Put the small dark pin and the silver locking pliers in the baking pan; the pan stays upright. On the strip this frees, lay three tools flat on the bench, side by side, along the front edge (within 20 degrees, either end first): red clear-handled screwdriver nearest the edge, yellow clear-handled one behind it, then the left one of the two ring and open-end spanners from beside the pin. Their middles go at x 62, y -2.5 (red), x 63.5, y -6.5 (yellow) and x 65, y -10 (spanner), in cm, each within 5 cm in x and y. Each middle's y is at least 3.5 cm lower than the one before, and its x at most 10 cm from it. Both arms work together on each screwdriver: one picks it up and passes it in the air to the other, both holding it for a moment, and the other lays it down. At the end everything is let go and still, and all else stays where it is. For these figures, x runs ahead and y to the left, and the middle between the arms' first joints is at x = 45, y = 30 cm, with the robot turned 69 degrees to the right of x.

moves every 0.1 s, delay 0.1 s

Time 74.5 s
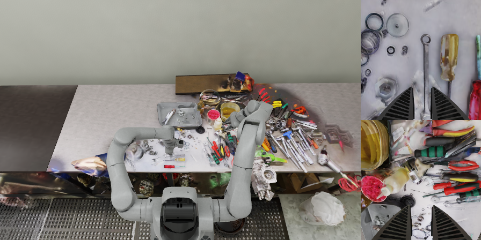C558 R573805425465593513510517402036e577682345 L475854398499600499508500400030e426712362

L498502495
L498504497
L499503498
hold
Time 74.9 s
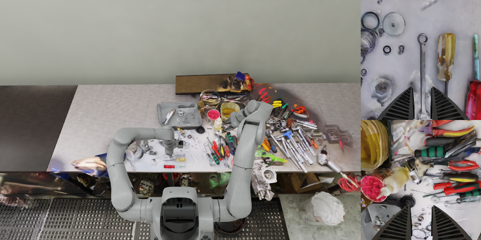C558 R573805425465593513510517402036e577682345 L475855397499600499508499400030e425713362

hold
hold
hold
L499500499499500500469
L499500499499500500469
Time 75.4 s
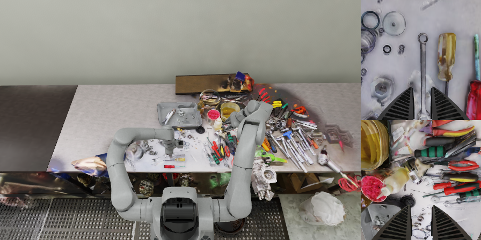C558 R573805425465593513510517402036e577682345 L475855397499600498508499400026e426713362

L500500500500500500479
L500500500500500500479
L500500500500500500479
hold
L501497502
L503494504
L505494506500501500490
L507497507500502500490
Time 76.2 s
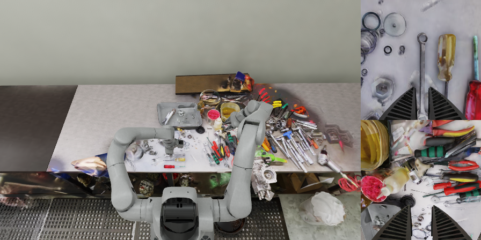C558 R573805425465593513510517402036e577682345 L475854397499600498508498400021e426712362

L507499507501503500490
L505499505
L504499504500502500490
L503499505500502500490
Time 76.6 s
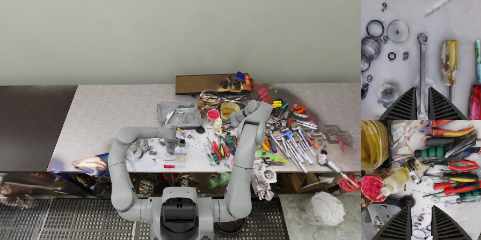C558 R573805425465593513510517402036e577682345 L478854399498600499505499400021e429712362

L502501504
L501503502
L500503500
L500502499
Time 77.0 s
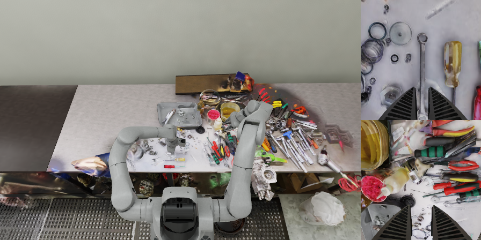C558 R573805425465593513510517402036e577682345 L478854401498600499504499400021e430712363

L500501500500501500514
L500501500500501500510
L501500500499500500509
hold
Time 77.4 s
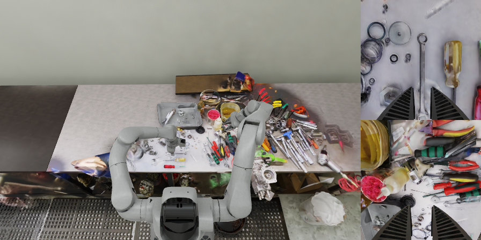C558 R573805425465593513510517402036e577682345 L478855401498600499504499400029e430712363

hold
hold
hold
hold
hold
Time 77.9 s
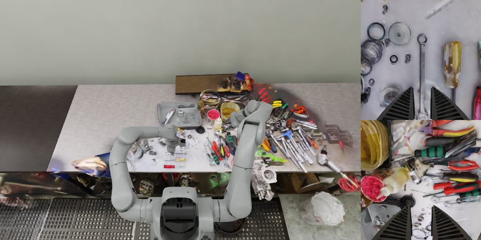C558 R573805425465593513510517402036e577682345 L478855401498600498504498400030e431712362

hold
L500478500
L500456500
L499442503
L499441504
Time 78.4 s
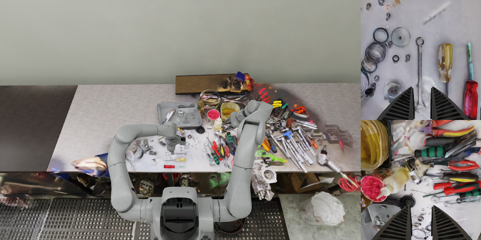C558 R573805425465593513510517402036e577682345 L479844400498600497503497400030e429706361

L499463504e490480493
L499486503e493495497
L497499499
hold
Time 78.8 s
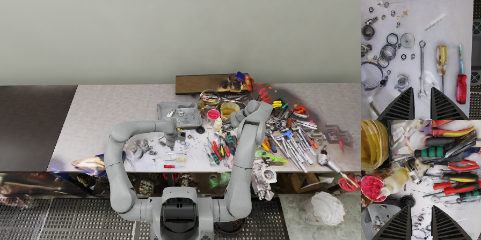C558 R573805425465593513510517402036e577682345 L479832401498600498503498400030e427698359

hold
hold
hold
hold
hold
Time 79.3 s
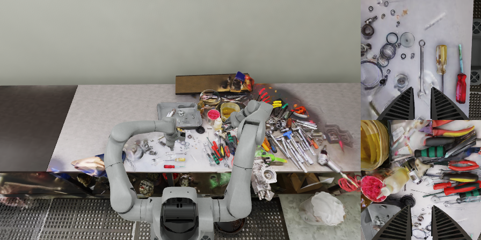C558 R573805425465593513510517402036e577682345 L478832401498600498504498400030e426698359

hold
hold
hold
hold
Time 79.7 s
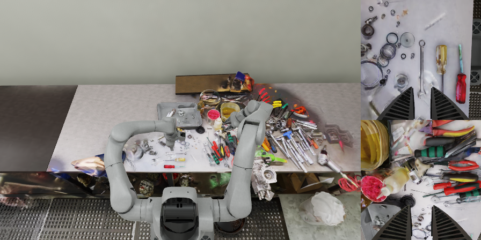C558 R573805425465593513510517402036e577682345 L478832401498600498504498400030e426698359

hold
hold
hold
hold
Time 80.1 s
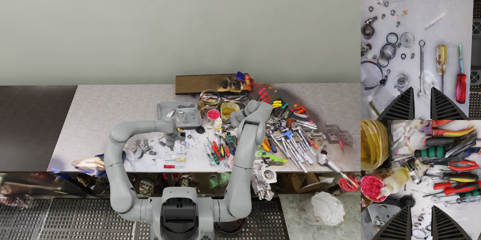C558 R573805425465593513510517402036e577682345 L478832401498600498504498400030e426698359

hold
hold
hold
hold
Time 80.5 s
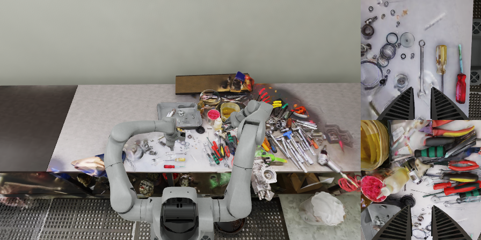C558 R573805425465593513510517402036e577682345 L478832401498600498504498400030e426698359

done
